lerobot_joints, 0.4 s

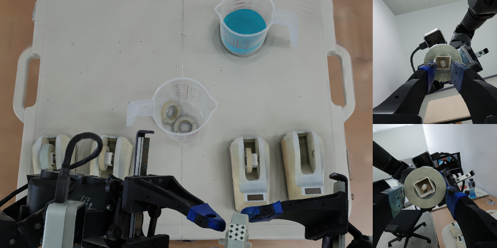R joints 12 76 -60 116 40 34 49, 167 -48 356, 21 94 26, 96 -16 -22, 45. L joints -30 -41 67 90 -10 -34 -69, 172 -24 355, -21 -84 49, -96 9 -25, 17. Camera 157 -10 733, 29 3 -96, 0 -100 -3
{"right_j1.pos": 11.6, "right_j2.pos": 76.5, "right_j3.pos": -60.3, "right_j4.pos": 116.3, "right_j5.pos": 40.2, "right_j6.pos": 33.5, "right_j7.pos": 49.1, "right_grip.pos": 48, "left_j1.pos": -30.1, "left_j2.pos": -40.6, "left_j3.pos": 67.4, "left_j4.pos": 89.8, "left_j5.pos": -9.6, "left_j6.pos": -34.4, "left_j7.pos": -68.6, "left_grip.pos": 18}

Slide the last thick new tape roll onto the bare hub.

{"right_j1.pos": 11.4, "right_j2.pos": 77.8, "right_j3.pos": -60.4, "right_j4.pos": 116.0, "right_j5.pos": 39.7, "right_j6.pos": 34.0, "right_j7.pos": 50.8, "right_grip.pos": 60, "left_j1.pos": -30.1, "left_j2.pos": -40.6, "left_j3.pos": 67.4, "left_j4.pos": 89.8, "left_j5.pos": -9.2, "left_j6.pos": -34.4, "left_j7.pos": -68.3, "left_grip.pos": 0}
